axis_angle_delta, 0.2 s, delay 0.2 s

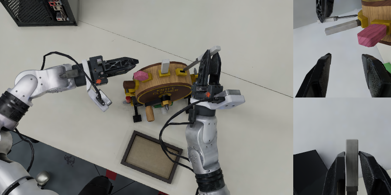R 440 -56 289, 88 24 42, 45 -72 -53, 15. L 370 104 256, 60 -80 -9, 16 23 -96, 40. Camera 105 -38 942, 28 11 -95, 37 -93 0

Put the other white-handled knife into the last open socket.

right position: -0.2 0.4 -1.0; rotation: -0.64 -0.55 0.53 0.7; gripper: 0.0
left position: 0.0 0.0 0.0; rotation: 0.11 -0.10 0.99 0.1; gripper: 4.1
